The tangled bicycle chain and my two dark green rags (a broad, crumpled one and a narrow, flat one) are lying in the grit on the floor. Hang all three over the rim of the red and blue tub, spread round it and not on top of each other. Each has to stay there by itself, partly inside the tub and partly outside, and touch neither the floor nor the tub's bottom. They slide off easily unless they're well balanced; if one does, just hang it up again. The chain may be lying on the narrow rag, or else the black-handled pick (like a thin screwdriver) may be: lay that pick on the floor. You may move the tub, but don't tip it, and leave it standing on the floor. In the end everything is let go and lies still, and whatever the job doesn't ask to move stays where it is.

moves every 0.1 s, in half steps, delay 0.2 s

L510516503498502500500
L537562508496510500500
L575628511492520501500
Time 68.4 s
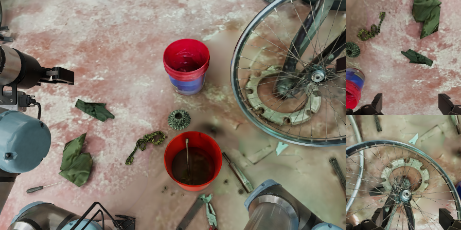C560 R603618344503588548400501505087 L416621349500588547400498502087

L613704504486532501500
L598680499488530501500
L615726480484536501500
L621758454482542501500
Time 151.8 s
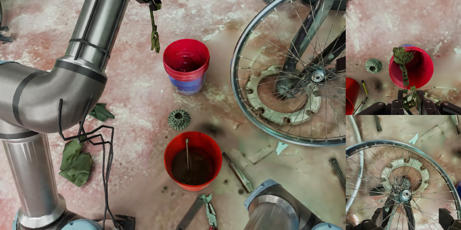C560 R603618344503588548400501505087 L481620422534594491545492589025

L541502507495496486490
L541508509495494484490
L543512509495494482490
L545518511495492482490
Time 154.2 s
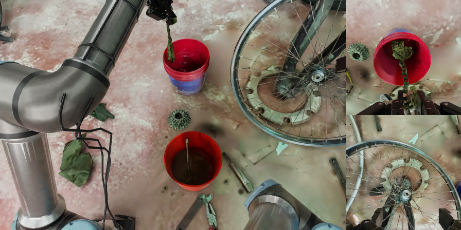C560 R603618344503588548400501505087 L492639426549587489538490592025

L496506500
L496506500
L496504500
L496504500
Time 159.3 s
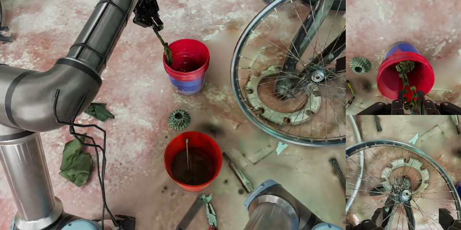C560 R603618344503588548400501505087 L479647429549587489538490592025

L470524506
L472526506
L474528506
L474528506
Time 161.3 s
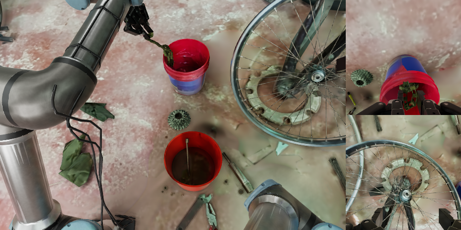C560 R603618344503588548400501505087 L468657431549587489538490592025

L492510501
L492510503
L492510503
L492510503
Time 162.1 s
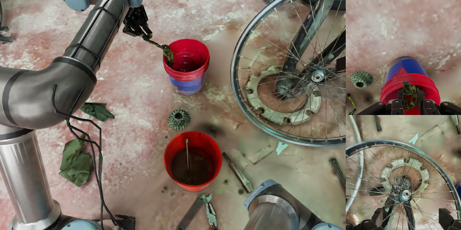C560 R603618344503588548400501505087 L467659431549587489538490592025

L498504500
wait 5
L500490500498500502490
L498480500
L492474503
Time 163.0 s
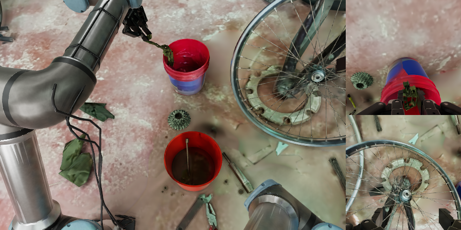C560 R603618344503588548400501505087 L466660431549586489538490592025

L488470505
L488478505
L488486503
L490494503
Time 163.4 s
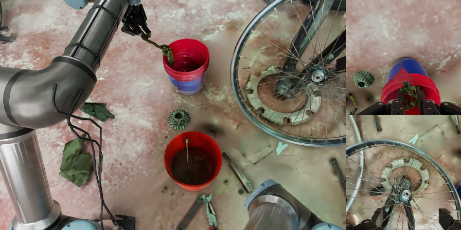C560 R603618344503588548400501505087 L465657432548587488538491592025

L490498503
L492502503
L492502503
L494504502
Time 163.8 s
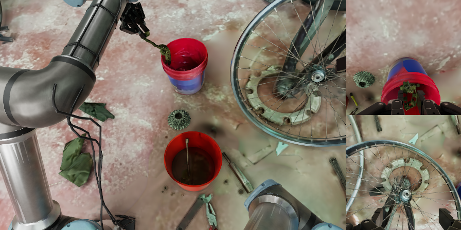C560 R603618344503588548400501505087 L464656432548587488538492592025

L494504502
L494504502
L494504502
L494504500
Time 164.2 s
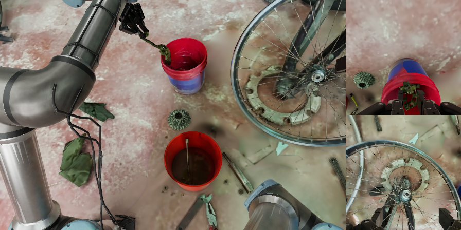C560 R603618344503588548400501505087 L464657432548587488538491592025

L496502500
hold
hold
hold
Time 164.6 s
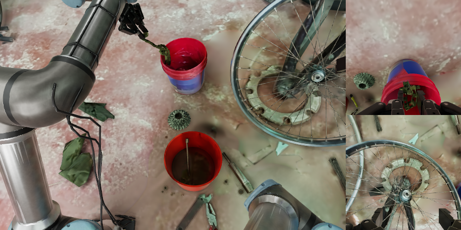C560 R603618344503588548400501505087 L463657432548587488538491592025

hold
L508498499
L518498497
L526496494
L534494492
L536488492
L538482491502502498490
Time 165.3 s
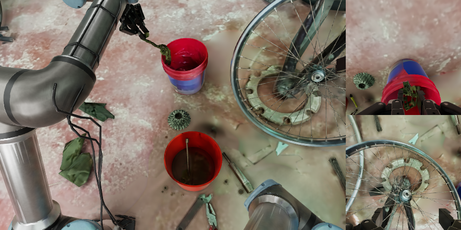C560 R603618344503588548400501505087 L464658432548587488538492592025

L532484494
L534476492
L538470491
L541464489
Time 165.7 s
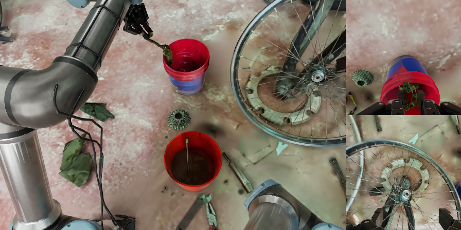C560 R603618344503588548400501505087 L468657431548587488539491592025

L543456489
L532454492
L518454495
L510462497
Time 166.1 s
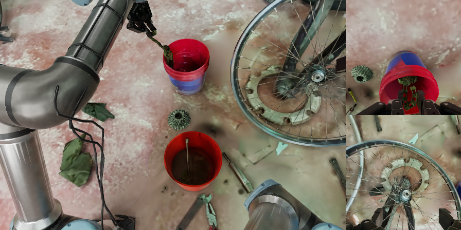C560 R603618344503588548400501505087 L472654430548587488539491592025

L504472500
L504480500
L504486500
L504490500
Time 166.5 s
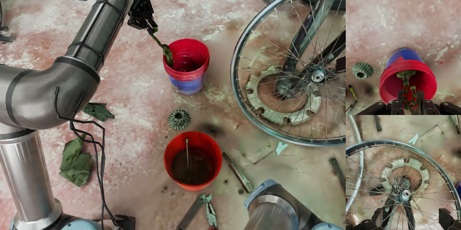C560 R603618344503588548400501505087 L473650430548587488539491592025

L504494498
L502494498
L502496498
hold
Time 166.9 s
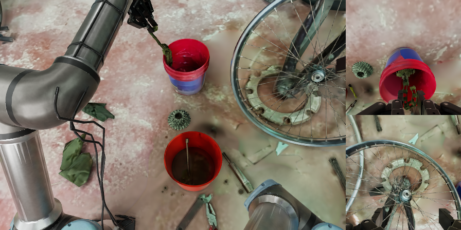C560 R603618344503588548400501505087 L474649430549587488539491592025

hold
hold
hold
hold
hold
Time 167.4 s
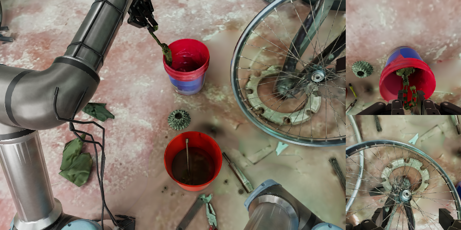C560 R603618344503588548400501505087 L474648430549586488539491592025

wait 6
L490506505
L480510505
L474514508500498500490
L470518508
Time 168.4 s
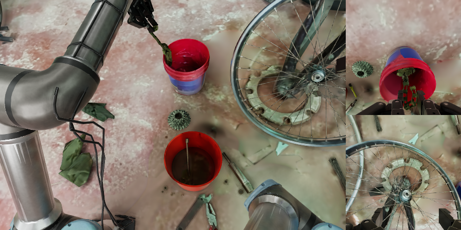C560 R603618344503588548400501505087 L474648430549586488539490592025

L472520508
L472520508
L476518506
L478518505
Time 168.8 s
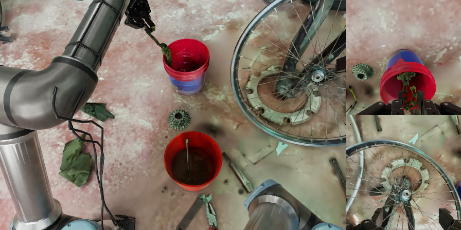C560 R603618344503588548400501505087 L471650431549586489538490592025

L480518505
L482518505
L484518505
L486518503
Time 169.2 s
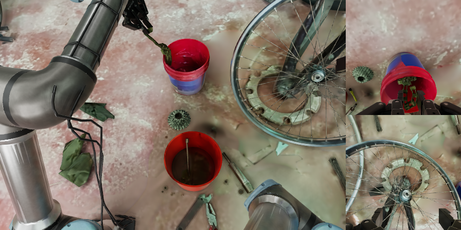C560 R603618344503588548400501505087 L468652431549586489538490592025

L486516503
L488514503
L490512503
L492512503
